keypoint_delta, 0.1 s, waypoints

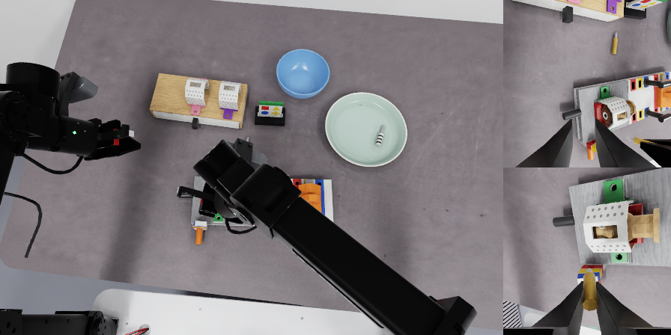R -71 630 125, -39 91 9, 90 40 -16, 10. L -222 569 225, 52 83 18, 85 -52 -8, 18. Camera 763, 0 95 31, 100 0 0

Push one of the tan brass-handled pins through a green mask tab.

R482512499554524492538508492 L495497495495510477485510479
